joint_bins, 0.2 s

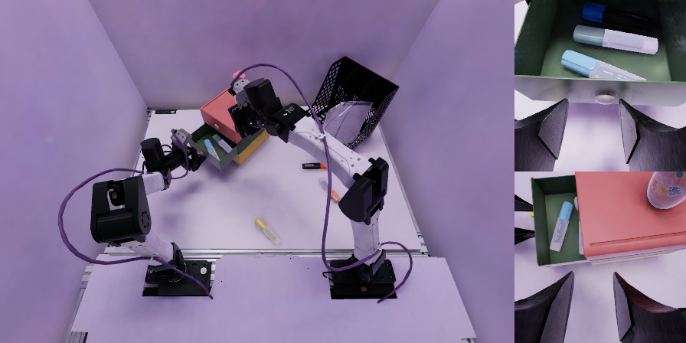R joints 43 117 119 -35 1 1, 414 86 271, 62 57 -53, 67 -74 0, 42. L joints 11 93 40 29 47 17, 412 265 117, 75 -59 -29, -61 -79 1, 54. Camera -127 20 854, 52 2 -85, 0 -100 -2

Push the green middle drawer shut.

128 128 128 128 128 128 132 111 146 151 125 115 123 168
